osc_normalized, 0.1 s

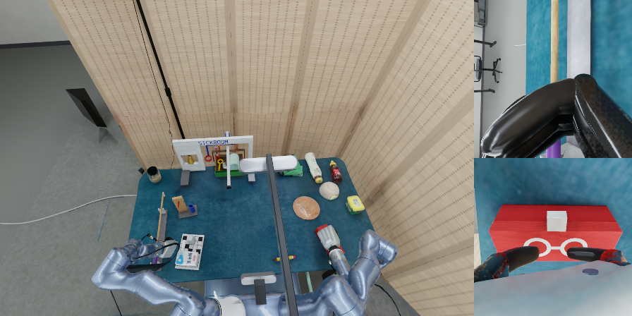R 290 -383 91, 11 -30 -95, 95 32 1, 29, tips -6 95 117, -23 117 144, -25 79 89, -39 79 74, -58 82 68. L 325 485 67, 31 74 -60, 4 -64 -77, 55, tips 6 87 130, 23 133 146, 24 77 86, 39 75 74, 56 75 66. Camera -57 62 1249, 62 -1 -79, -5 -100 -3

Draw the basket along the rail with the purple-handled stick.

[0.001, -0.001, 0.008, 0.000, 0.000, 0.000, 0.29, 0.000, 0.000, 0.000, 0.000, 0.000, 0.000, 0.000, 0.000, 0.000, 0.000, 0.000, 0.000, 0.000, 0.000, 0.000, -0.001, 0.007, -0.005, 0.000, 0.000, 0.000, -0.06, 0.000, 0.000, 0.000, 0.000, 0.000, 0.000, 0.000, 0.000, 0.000, 0.000, 0.000, 0.000, 0.000, 0.000, 0.000]
